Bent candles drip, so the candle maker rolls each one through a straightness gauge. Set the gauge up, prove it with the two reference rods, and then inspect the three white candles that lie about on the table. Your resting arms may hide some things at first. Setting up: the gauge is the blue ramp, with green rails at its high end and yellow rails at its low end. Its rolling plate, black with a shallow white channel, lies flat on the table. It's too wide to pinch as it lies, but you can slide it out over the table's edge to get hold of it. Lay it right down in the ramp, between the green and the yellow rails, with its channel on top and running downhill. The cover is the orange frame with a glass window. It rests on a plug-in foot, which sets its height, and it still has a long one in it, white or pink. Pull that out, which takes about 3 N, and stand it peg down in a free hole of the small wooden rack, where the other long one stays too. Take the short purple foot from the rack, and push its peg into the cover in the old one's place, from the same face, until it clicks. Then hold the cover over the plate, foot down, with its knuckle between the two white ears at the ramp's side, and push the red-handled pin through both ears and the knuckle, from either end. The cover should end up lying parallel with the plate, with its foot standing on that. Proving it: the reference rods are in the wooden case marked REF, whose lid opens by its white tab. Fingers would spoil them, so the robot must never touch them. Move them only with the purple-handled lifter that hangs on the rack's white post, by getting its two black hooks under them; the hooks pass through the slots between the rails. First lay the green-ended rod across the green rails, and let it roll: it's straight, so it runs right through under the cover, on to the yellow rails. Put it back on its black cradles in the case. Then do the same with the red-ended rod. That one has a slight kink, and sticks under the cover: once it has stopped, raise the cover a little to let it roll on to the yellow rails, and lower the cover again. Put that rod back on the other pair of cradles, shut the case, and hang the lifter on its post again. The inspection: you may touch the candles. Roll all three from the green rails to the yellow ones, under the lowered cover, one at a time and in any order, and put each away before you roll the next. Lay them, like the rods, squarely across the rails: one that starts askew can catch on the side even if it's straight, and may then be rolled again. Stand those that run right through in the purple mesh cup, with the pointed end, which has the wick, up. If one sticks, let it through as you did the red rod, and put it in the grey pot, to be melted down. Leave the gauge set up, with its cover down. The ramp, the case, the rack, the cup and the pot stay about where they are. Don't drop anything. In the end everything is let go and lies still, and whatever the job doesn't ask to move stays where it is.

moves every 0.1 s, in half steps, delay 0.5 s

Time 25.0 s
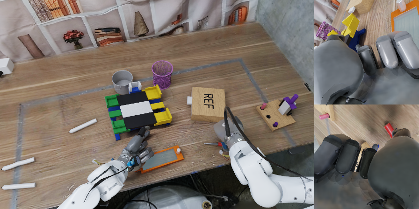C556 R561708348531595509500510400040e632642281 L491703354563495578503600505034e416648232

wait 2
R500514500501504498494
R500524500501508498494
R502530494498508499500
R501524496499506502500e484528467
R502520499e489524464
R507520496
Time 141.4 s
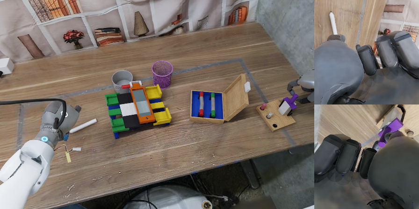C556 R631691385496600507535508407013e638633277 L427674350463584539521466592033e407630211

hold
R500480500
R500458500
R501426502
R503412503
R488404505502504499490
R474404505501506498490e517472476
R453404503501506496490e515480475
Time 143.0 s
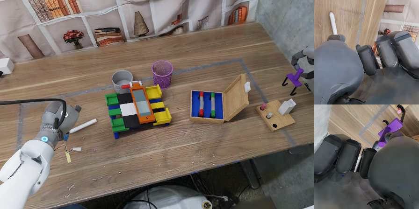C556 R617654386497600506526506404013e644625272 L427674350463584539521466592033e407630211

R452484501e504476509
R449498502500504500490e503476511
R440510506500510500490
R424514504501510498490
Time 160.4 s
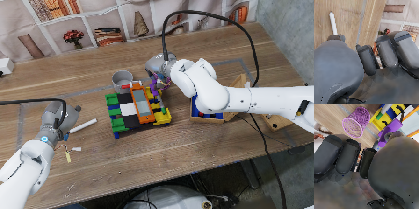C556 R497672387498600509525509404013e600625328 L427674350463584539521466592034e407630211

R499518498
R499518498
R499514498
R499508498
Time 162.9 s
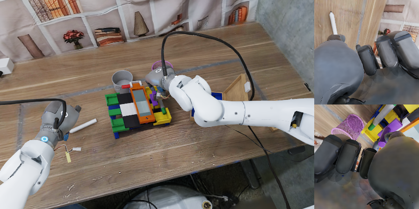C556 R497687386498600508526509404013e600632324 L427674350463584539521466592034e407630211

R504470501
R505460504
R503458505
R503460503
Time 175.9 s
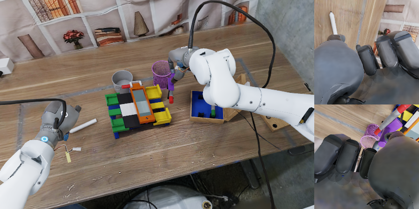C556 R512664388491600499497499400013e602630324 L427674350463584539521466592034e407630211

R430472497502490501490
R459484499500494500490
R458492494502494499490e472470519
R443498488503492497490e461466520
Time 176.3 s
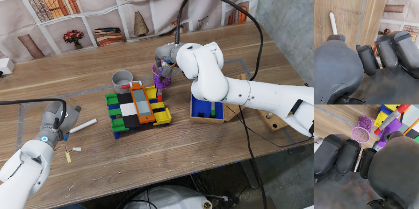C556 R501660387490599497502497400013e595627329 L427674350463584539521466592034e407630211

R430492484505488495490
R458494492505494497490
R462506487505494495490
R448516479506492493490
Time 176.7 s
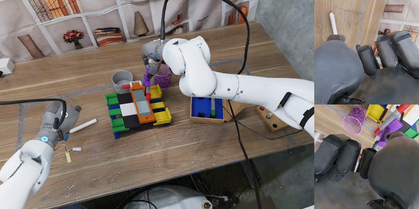C556 R491657386489599497508498400013e588623332 L427674350463584539521466592034e407630211

R434520469506490493490e446484506
R461512485503494497490e469480506
R466510488505494495490
R456514486508494494490
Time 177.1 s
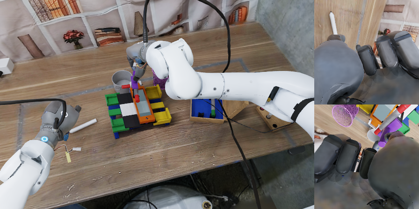C556 R480656383492600499514501401013e580619335 L427674350463584539521466592034e407630211

R451522476506492493490
R461518483505494495490
R477520492505496497490
R488524497
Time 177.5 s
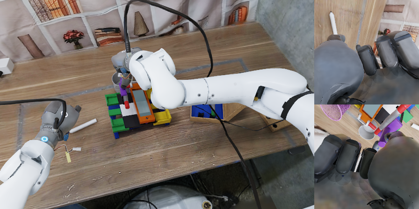C556 R470659379495600502520503402013e571618336 L427674350463584539521466592034e407630211

R494528498
R495524496
R497518497
R496516499
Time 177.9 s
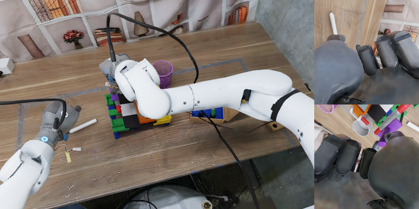C556 R461662375498600506524506403013e564618335 L427674350463584539521466592034e407630211

R496518499
R496518499
R498514499
R500508500
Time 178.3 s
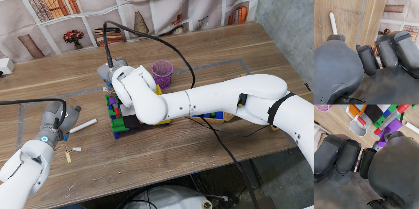C556 R459666374498600507525507403013e562620333 L427674350463584539521466592034e407630211

hold
hold
hold
hold
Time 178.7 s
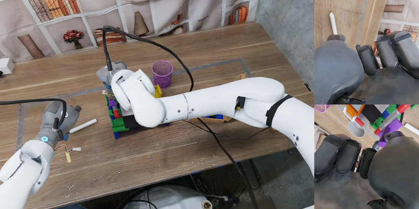C556 R458669374498600507525507403013e562622333 L427674350463584539521466592034e407630211

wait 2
R498514501
R498526501
R499532498496500499490
R499524498
R498516499
R496512499
R497514497
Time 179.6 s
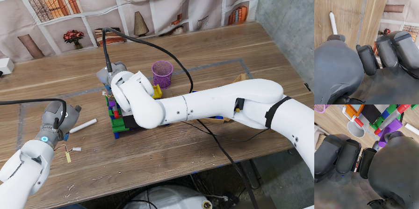C556 R458671374498600507525507403013e561623332 L427674350463584539521466592034e407630211

R499510498
R500512500
R498514499e495520488
R499516498e495522488
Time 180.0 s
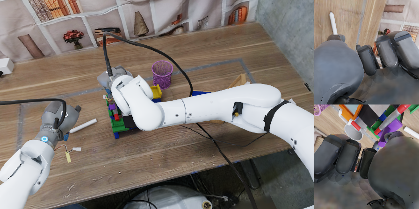C556 R458675374499600506525506403013e561625331 L427674350463584539521466592034e407630211

R500512494
R501504498
hold
hold
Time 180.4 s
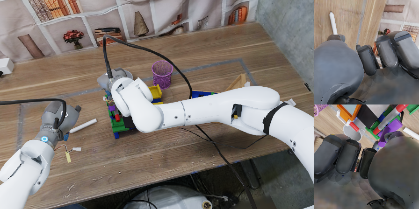C556 R457677374499600507525507403013e561627330 L427674350463584539521466592034e407630211

hold
hold
hold
hold
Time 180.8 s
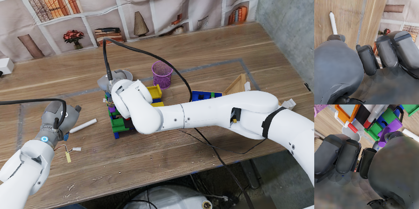C556 R457679374499600506525506403013e561629329 L427674350463584539521466592034e407630211

hold
hold
R504472501
R510442503
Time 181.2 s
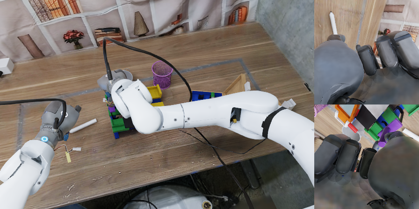C556 R457679374499600506525506403013e561629329 L427674350463584539521466592034e407630211

R506430508
R521434512 L529504506498494493500
R538440513504498499490 L559508512494490484500
R541442516 L572504518493492479500
R548450515506496502490 L566498523495492480500
R558458516506496500490 L566498523497490481500
R564462516504496499490e571466514 L571500522495490480500
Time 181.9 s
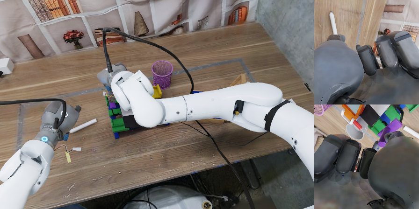C556 R459671374499600505525505403013e563624332 L427675350463585538519467592034e408631211

R537472508e545468511 L548498515497496489500
R542478512508496500490 L545494517499496489500
R559488506509494498490 L554502515496490484500
R574492510507494496490 L570504518493490479500
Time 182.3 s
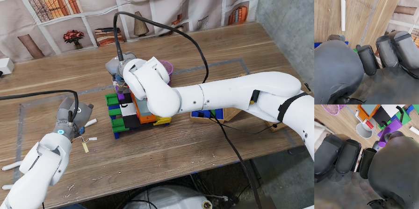C556 R469661376500600507527507404013e571619335 L439677352472591531508470595034e410639218

R545494504504496499490 L546498513497496487500
R543502502505496497490 L543498516497494487500
R556512499507492496490e567488484 L551506517494490484500
R572518502507492496490e582488475 L570508518493492479500
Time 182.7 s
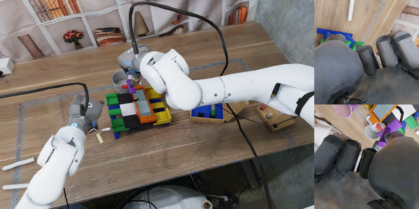C556 R479657379500599510529510405013e583615336 L449679355479594526499473596034e415647226

R548512501505496495490 L542502512497496487500
R542518497505494495490 L542502512497494489500
R552530494507492496490 L552506515494490484500
R570542495506494493490 L570508516493490479500
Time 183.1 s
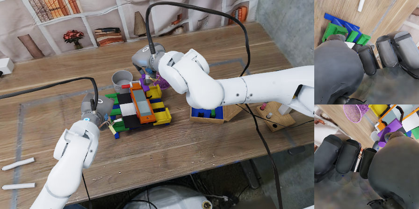C556 R490656380502599515533513407013e595614334 L459680357488597521491478597034e422653232

R543528494504494495490 L542504512495494488500
R516512494 L544504512496494486500e523508527
R499502496 L548506515494492484500e529508531
L554506513494494486500
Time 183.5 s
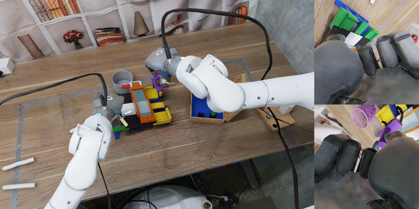C556 R500659381503598520538517409013e607613330 L469681359497598517483483597034e429659238

L545504511497494489500
L525502507498496493500
L514512502
L509516505499498498500
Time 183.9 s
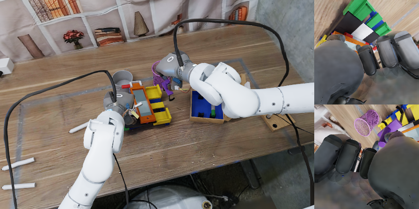C556 R508664380506597522541518410013e615613325 L478682362508599513475489596034e436662244

L512520503
L508520500499498498500
L508518500
L508516500499500498500e496498501
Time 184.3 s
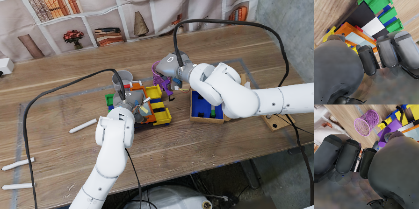C556 R508664380506597522541518411013e615613325 L486683363514598511472493596034e442664248

L508516500e494498500
L502514501499498498500
L502508501
L502504501
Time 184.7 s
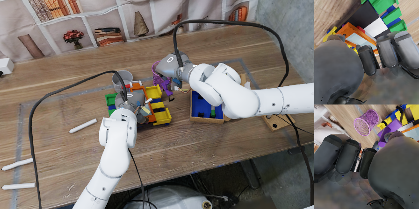C556 R507664380505597523541518411012e615613325 L487686364515598511471494595034e443664248

hold
hold
hold
hold
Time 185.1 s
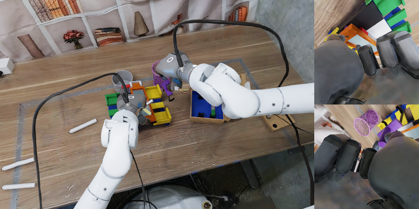C556 R507664380505597523541518411012e615613325 L488689364517598510470495595034e443664247

L502510499
L504518499
L507524498
L505516497
L503512497
L502512499
L504516499
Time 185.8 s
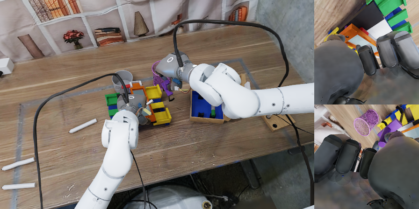C556 R507664380505597523541518411012e615613325 L489690365517598511470495595034e444665247

L504518499
L502514499
L501508496499500502466
L502502499500500500466
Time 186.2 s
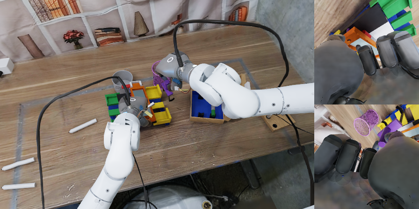C556 R507664380505597523541518411012e615613325 L489692365517598510470495595034e444665246

L502502499500500500482
L501502498500500500482
L501502498500500500482
hold
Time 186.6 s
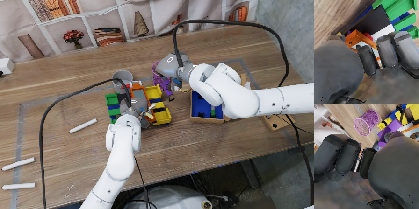C556 R507664380505597523541518411012e615613325 L490695365517598510470495595027e445665246

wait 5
L502492501494498498490
L504484501488498497490
L503480505487498496490
L503478505487498496490
L503478505487498496490
L503478505487498494490
L503486505493500496490
